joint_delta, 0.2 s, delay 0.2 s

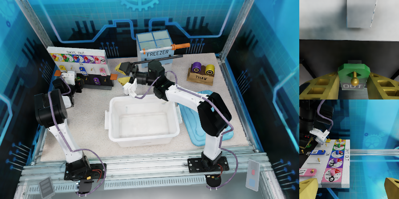R joints 39 106 78 27 -36 -91, 363 113 303, 26 97 -1, 0 1 100, 73. L joints 18 121 59 39 25 8, 528 405 71, 93 -14 -35, -14 -99 1, 30. Camera -183 2 945, 53 -3 -85, -5 -100 0

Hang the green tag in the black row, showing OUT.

R500500500500500500501 L501499495503501500515
